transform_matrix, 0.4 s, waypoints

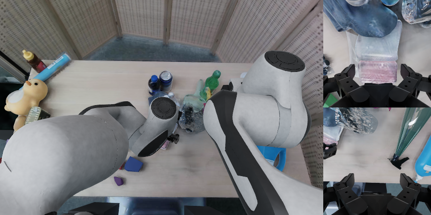R 347 -247 246, -18 0 -98, 5 -100 -1, 85. L 371 -35 52, -1 0 -100, -39 -92 0, 85. Camera 192 -26 854, 36 -1 -93, 3 -100 2
right matrix: 0.983 0.052 -0.176 0.347 0.053 -0.999 -0.002 -0.247 -0.176 -0.007 -0.984 0.246; gripper: 0.085
left matrix: 0.919 -0.394 -0.013 0.371 -0.394 -0.919 0.003 -0.035 -0.014 0.002 -1.000 0.052; gripper: 0.085

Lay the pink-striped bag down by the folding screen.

right matrix: 0.983 0.052 -0.175 0.346 0.052 -0.999 -0.005 -0.247 -0.175 -0.004 -0.984 0.247
left matrix: 0.921 -0.389 0.000 0.381 -0.389 -0.921 -0.002 -0.038 0.001 0.002 -1.000 0.022
